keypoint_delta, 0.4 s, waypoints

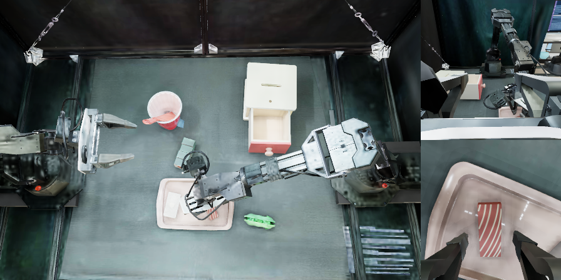R -18 1011 145, -1 100 0, -93 -1 -36, 53. L -194 753 255, 100 -6 -1, -1 0 -100, 64. Camera 1031, -1 95 32, 100 1 0

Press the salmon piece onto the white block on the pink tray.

R502508500502499499510502503 L500500500
